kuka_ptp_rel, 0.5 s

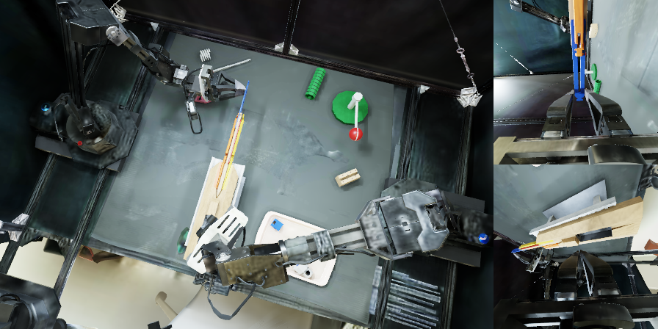R joints 28 33 -31 -28 80 -123, -168 61 178, 35 33 -88, -88 44 -18, 0. L joints 52 26 50 52 -81 81, 208 85 120, 0 -100 0, 2 0 -100, 20. Camera -204 -40 936, 24 7 -97, 26 -97 0

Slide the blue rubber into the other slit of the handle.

R: PTP_REL {A1 1.38, A2 2.14, A3 -1.41, A4 -1.58, A5 0.65, A6 -0.94}
L: GRIP(0.0)
